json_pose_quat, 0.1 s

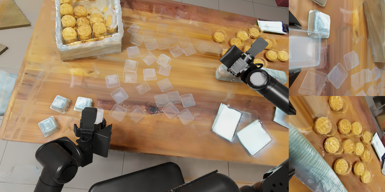R 464 -613 141, 26 -60 -76, -92 -40 0, 87. L 455 110 75, 62 -32 -71, -46 -89 0, 66. Camera 204 145 990, 28 -28 -92, -39 -91 16
{"right": {"position": [0.464, -0.613, 0.141], "rotation": [0.190, 0.784, -0.513, 0.292], "gripper": 0.087}, "left": {"position": [0.455, 0.110, 0.075], "rotation": [0.090, 0.899, -0.218, 0.369], "gripper": 0.066}}

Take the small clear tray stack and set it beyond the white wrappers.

{"right": {"position": [0.470, -0.599, 0.141], "rotation": [0.166, 0.824, -0.447, 0.307]}, "left": {"position": [0.456, 0.095, 0.078], "rotation": [0.106, 0.887, -0.257, 0.369], "gripper": 0.063}}
